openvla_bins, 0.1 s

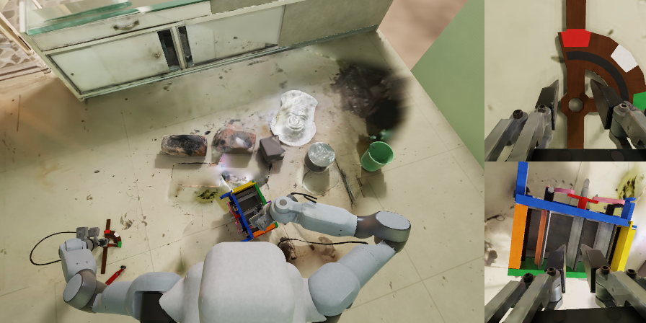R 66 249 1248, -28 24 93, -61 -80 2, 19. L -735 424 1433, -4 16 99, 100 -8 5, 35. Camera 1509, 2 -41 -91

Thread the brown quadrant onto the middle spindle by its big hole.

128 128 128 128 128 128 49 129 128 128 128 126 129 13
